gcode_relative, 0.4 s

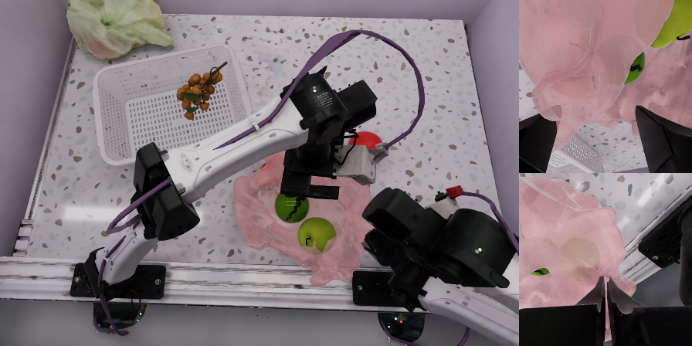R 79 -209 138, 29 0 -96, -79 -57 -24, 1. L 212 -71 140, -10 -13 -99, -99 15 8, 85. Camera -26 -13 798, 34 2 -94, 3 -100 -1

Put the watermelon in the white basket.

T1 G91 G1 X0.0 Y0.0 Z0.0 A0.0 B0.0 C0.0 S0.3
T2 G91 G1 X-1.7 Y0.1 Z-14.9 A0.3 B1.1 C-1.0 S86.6
